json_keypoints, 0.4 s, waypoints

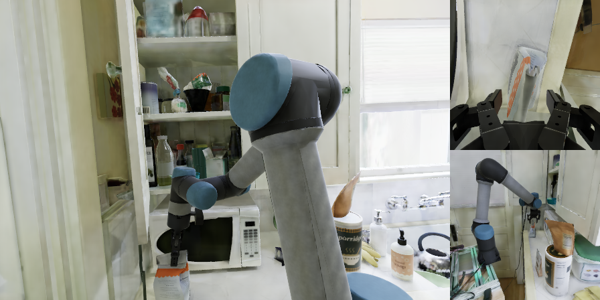R 516 213 162, 6 15 -99, -94 35 0, 59. Camera -184 412 575, 86 -51 -8, -51 -86 -4
{"arm": {"points": [509.0, 194.8, 280.7, 552.5, 199.5, 162.2, 478.7, 227.1, 162.4]}}

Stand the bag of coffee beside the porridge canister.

{"arm": {"points": [508.4, 195.9, 270.3, 532.8, 206.6, 151.7, 496.5, 220.4, 151.9]}}
